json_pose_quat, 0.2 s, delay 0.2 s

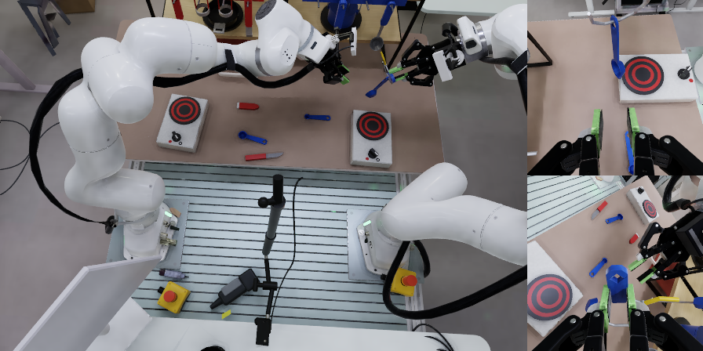R 347 -339 280, -13 84 -53, 58 50 64, 21. L 396 -216 202, -3 -72 -69, -100 4 0, 32. Camera -303 9 1130, 36 1 -93, 4 -100 1
{"right": {"position": [0.347, -0.339, 0.280], "rotation": [0.205, -0.239, -0.840, -0.442], "gripper": 0.021}, "left": {"position": [0.396, -0.216, 0.202], "rotation": [0.282, 0.637, -0.664, 0.271], "gripper": 0.032}}

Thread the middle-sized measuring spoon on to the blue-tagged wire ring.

{"right": {"rotation": [0.205, -0.238, -0.840, -0.442], "gripper": 0.000}, "left": {"position": [0.376, -0.157, 0.184], "rotation": [0.215, 0.652, -0.697, 0.208], "gripper": 0.031}}
